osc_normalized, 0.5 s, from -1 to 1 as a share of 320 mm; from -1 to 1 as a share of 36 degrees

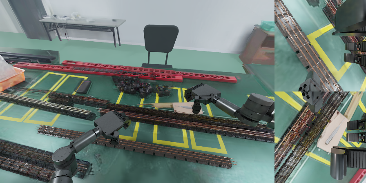R 590 -335 126, 0 1 -100, -99 16 0, 78, tips -59 -48 147, -82 -138 145, -57 -156 143, -6 -90 64. L 443 108 64, -6 1 -100, 96 -27 -7, 83, tips -60 68 139, -75 158 130, -54 186 130, -11 105 32. Base. Camera 57 1 696, 75 0 -66, 0 -100 0

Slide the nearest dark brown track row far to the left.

[0.000, 0.000, 0.000, 0.000, 0.000, 0.000, -0.30, 0.000, 0.000, 0.000, 0.000, 0.000, 0.000, 0.000, 0.000, 0.000, 0.000, 0.000, 0.000, -0.067, -0.002, -0.100, 0.015, -0.003, -0.084, -0.35, 0.000, 0.000, 0.000, 0.000, 0.000, 0.000, -0.002, 0.003, 0.000, 0.000, 0.000, 0.000, 0.000, 0.000, 0.000]
